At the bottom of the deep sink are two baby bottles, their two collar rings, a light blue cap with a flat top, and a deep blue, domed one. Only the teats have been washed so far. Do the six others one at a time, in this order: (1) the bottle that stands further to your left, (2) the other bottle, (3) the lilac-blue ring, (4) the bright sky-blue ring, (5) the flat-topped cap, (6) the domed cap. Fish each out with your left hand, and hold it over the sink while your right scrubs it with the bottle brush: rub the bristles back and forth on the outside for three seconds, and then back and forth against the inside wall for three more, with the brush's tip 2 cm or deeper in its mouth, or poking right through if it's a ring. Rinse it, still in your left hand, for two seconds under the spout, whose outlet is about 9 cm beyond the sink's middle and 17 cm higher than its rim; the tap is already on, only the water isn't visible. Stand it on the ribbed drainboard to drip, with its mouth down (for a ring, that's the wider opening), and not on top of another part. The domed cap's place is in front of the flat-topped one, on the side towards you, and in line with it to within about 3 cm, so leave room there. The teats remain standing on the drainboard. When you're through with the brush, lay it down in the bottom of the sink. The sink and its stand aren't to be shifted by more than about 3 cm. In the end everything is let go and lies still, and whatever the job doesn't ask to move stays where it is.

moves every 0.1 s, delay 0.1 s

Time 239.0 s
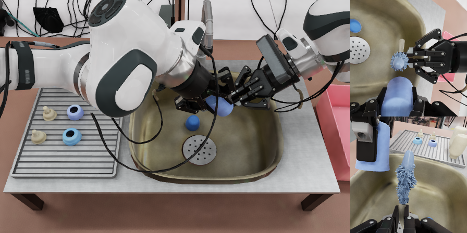C556 R539654363422561484472489595012e627556275 L532638350557581513579441517044e401559276

R499502502
R499502502
R499501502
hold
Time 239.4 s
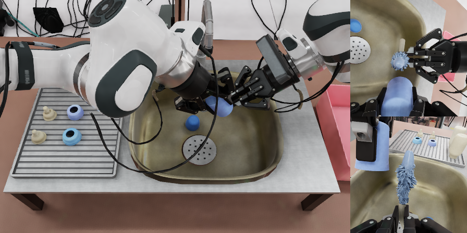C556 R539654363422561484472489595012e627556275 L532638350557581513579441517044e401559276

hold
R500501495500500501490
R500500489500500502490
R500497486
R500494485
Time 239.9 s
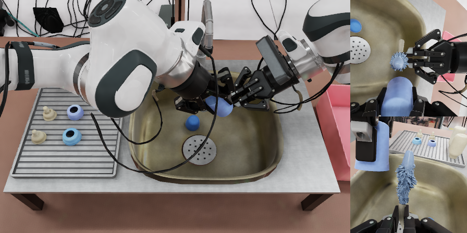C556 R538654362422560484473490596012e627556274 L532638350557581513579441517044e401559276

R496486485
R492479486
R491479488
R491481491
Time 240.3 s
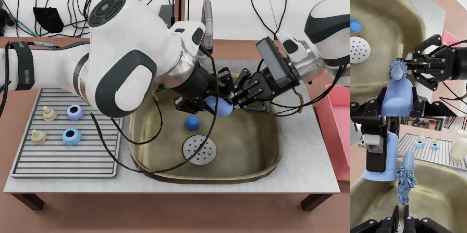C556 R537651359421559484473489596012e628555271 L532638350557581513579441517044e401559276

R497492493
R502501495 L499501502
R508512497 L499501502
R512518499 L499500502
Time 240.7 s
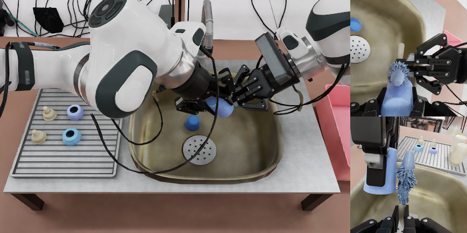C556 R536648358421560485473488596012e628554269 L532638349557581512579441517044e401559276

R514520499 L500500503
R514520499 L500499503
R507512499501497501490 L499499503
R500504498501496501490 L499499503
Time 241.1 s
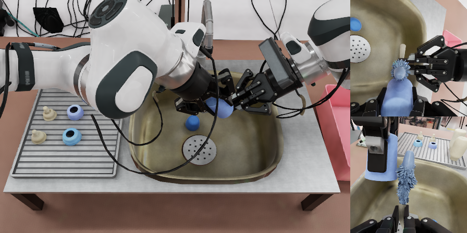C556 R539652358421560486475489596012e628554269 L532638349557581512579441517044e401559276

R492493496501496501490 L500499503
R488486494501496501490 L500499503
R486483493501496501490 L500499503
R485482491500496501490
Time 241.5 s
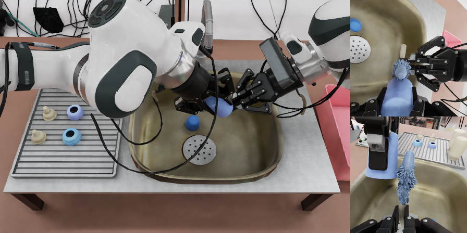C556 R539651359421560487475488596012e629554269 L532638350557581513579441517044e400559276

R491490491500497501490
R496497492499497500490
R503507494499497500490
R507515495499497500490
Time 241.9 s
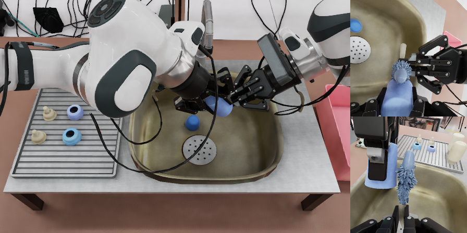C556 R537649359421560487475487596012e628554269 L532638350557581513579441517044e400559276

R510518495499497500490
R511520495499497500490
R506513495500496501490
R499505495500496501490
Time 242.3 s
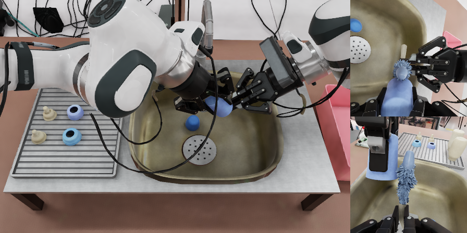C556 R539652359421560487476489596012e629554269 L532638350557581513579441517044e400559276

R492495494500495501490
R488488492500495501490
R486485491500495501490
R485483489500496501490
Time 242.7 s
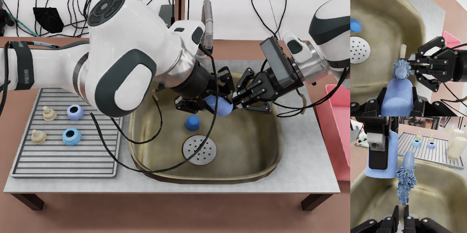C556 R538651360421560487475488596012e629554269 L532637350558581513579441517044e400559276

R490490490500496500490 L500503499
R496497491499496500490 L500503499
R503507493499496500490 L500503499
R508515495499497500490 L500503500
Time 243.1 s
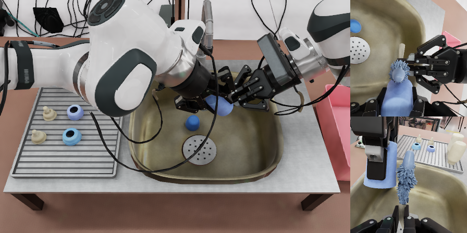C556 R537649359421560487475487596012e628554269 L532637350557581513579441516044e400559276

R510518495499497500490 L500503500
R512520496499496500490 L500502500
R507512496500496500490
R501504497501496501490
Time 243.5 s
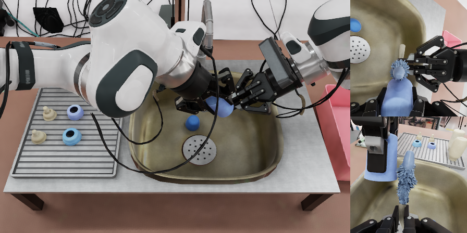C556 R539652359421560487476489596012e628554269 L532638350557581512579441516044e401559276

R494494495501496501490
R490486493501496501490
R487483492501496501490
R486481491500496501490
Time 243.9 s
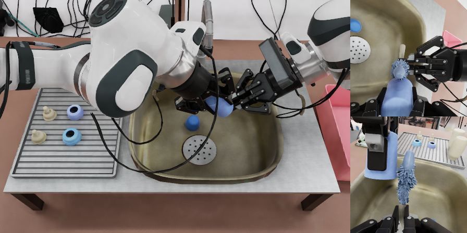C556 R538651359421560487475488596012e628554270 L532638350557581513579441516044e401559276

R492488491500496500490
R497496491499496500490
R504507493499496500490
R509514495499496500490
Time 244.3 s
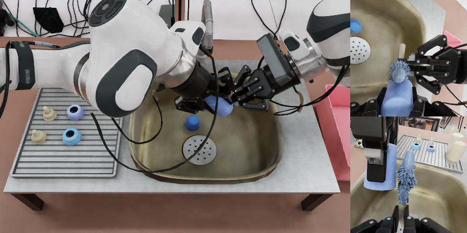C556 R536649359421560487475487596012e628554269 L532638350557581513579441516044e401559276

R511518495499496500490
R513520495499496500490
R507513495500496500490
R501504495500495501490
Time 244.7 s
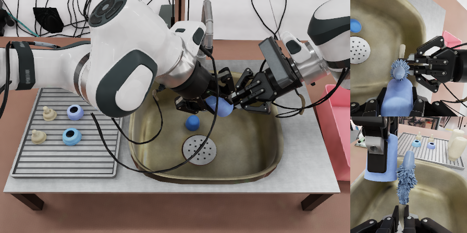C556 R539652359421560487476489596012e628554270 L532638350557581513579441516044e401559276

R494493494501495501490
R489486492501495501490
R487483491501495501490
R487482490500495501490
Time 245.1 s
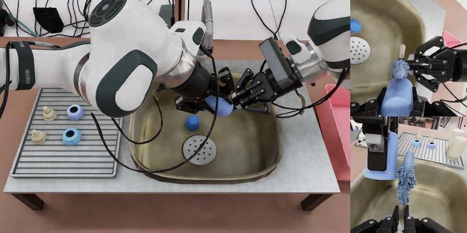C556 R538651359421560487476488596012e628554270 L532638350557581513579441516044e401559276

R491488493500496500490
R496494497499496500490
R503507503499497500490
R509517509499497500490
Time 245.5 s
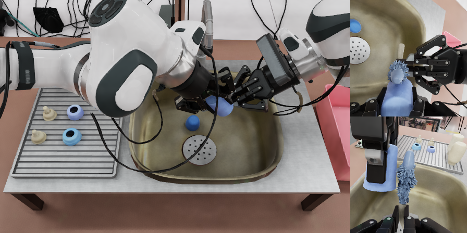C556 R536649359421559487475487596012e628555270 L532638350557581513579441516044e401559276

R519531509499497500490
R527543509499496500490
R529542498500496500490 L501501498
R526536487500496501490 L501500497
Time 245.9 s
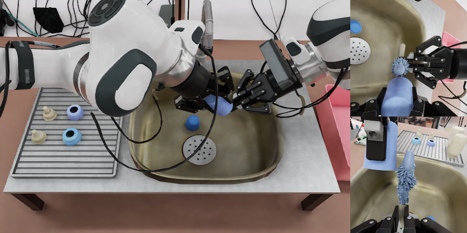C556 R541656361421560487475488596012e628555272 L532638351557581513579441517044e401559276

R518521478500496501490 L501500497
R511508474500497502490 L501501497
R507499477501497502490 L501501497
R505494481501498502490 L501501498
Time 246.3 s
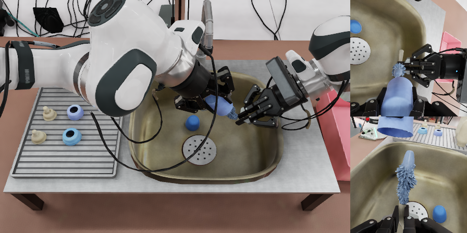C556 R547665356422561485474490596012e629556273 L532638350557581513579441517044e401559276

R504492486502498502490 L501501498
R502493490502498502490
R501494493502498502490
R500496495502498502490
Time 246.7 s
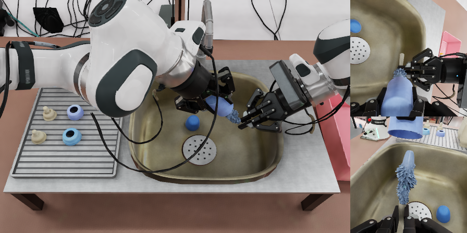C556 R547664353422560485474490596012e629555271 L532638350557581513579441516044e401559276

R500496496502497502490
R500497496
R500497496
R500497498
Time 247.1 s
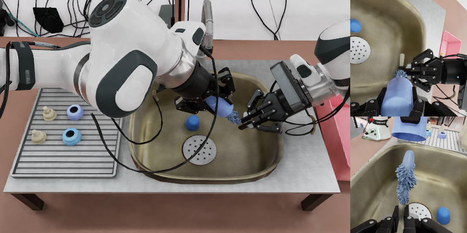C556 R547664353421560485472488595012e629554270 L532638350557581513579441516044e401559276

R500498499
hold
hold
hold
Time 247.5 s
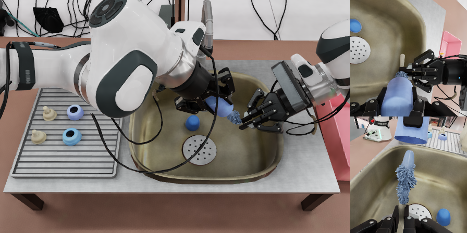C556 R547663352421559484472488595012e630554270 L532638350557581513579441516044e401559276

hold
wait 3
R498496499499502500490
R495492497499504500490
R489482496500504500490
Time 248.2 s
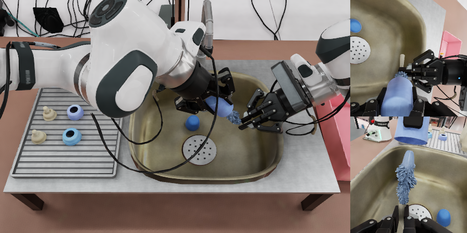C556 R547663352421559484472488595012e630554269 L532638350557581513579441516044e401559276

R484475495500503500490
R482470492499504499490
R481469490498504498490
R484475488497504497490
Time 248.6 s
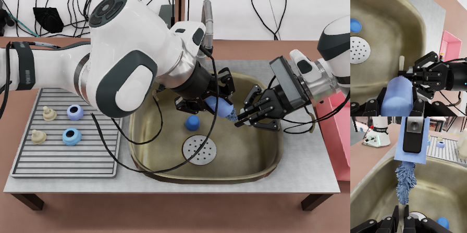C556 R542655350419557485474487596012e630553265 L532638350557581513579441516044e401559276

R489481487497504497490
R496493491498504497490
R501501494498503497490 L499499502
R505510496499502497490 L498499503
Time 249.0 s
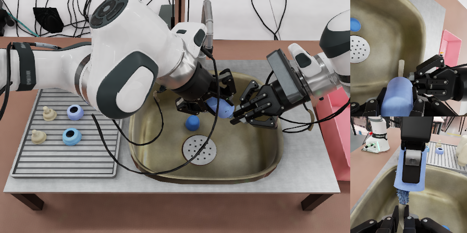C556 R539650348419557486476489596012e631552261 L533638349557581512579441516044e401559276

R508516498499502497490 L497499504
R510518498 L497499504
R510518498 L497499504
R506512498 L497499504
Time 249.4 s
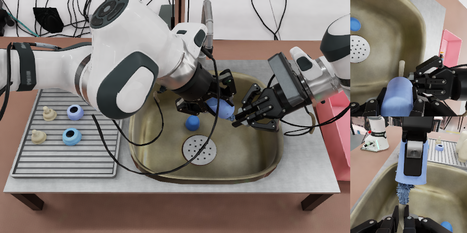C556 R541652347420558487478491597012e631552260 L533638349557581512579441516044e401559276

R502506499 L498499504
R497499499 L498499504
R493493499 L498499503
R491490499 L498499503
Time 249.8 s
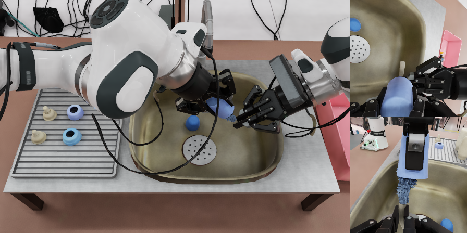C556 R542653347420558487478491597012e631552260 L533638349557581512579441516044e401559276

R488487497 L498500502
R490490496
R493494494 L499502499
R499502494 L499502499
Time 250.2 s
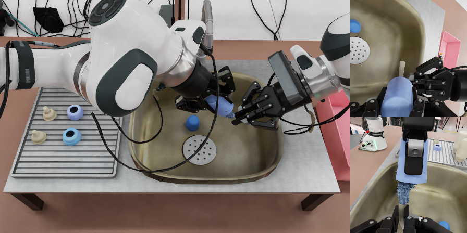C556 R540651348419558488479490597012e631552260 L532637350558581513579441516044e401559276

R503508494 L499502498
R506512493 L499502498
R509516493 L499502498
R507514494
R505511495
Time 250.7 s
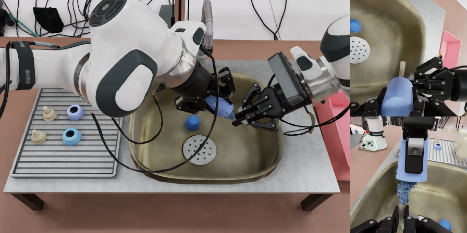C556 R541652348420558488479491597012e631552260 L532638350557581513579441516044e401559276

R500503496
R496497497
R493492496
R490488496
R490489496
R492491495
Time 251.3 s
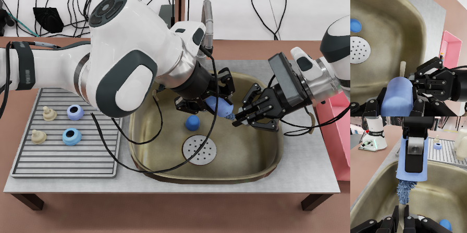C556 R541652348420558488479491597012e631552260 L532638350557581513579441516044e401559276

R497498495
R502504494
R505509494
R509514494
R509514494
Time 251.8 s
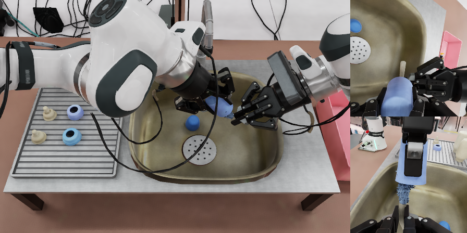C556 R540651348420558488479490597012e631552260 L532638350557581513579441516044e401559276

R508513495
R503506496
R498499496
R494494496
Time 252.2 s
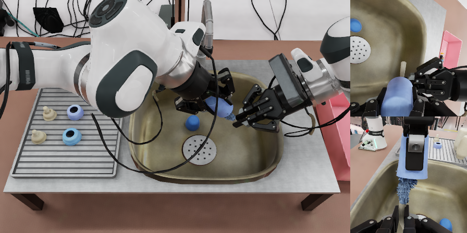C556 R541653348420558488479491597012e631552260 L532638350557581513579441516044e401559276

R491489496
R490488496
R491489495
R496496495
R500503494
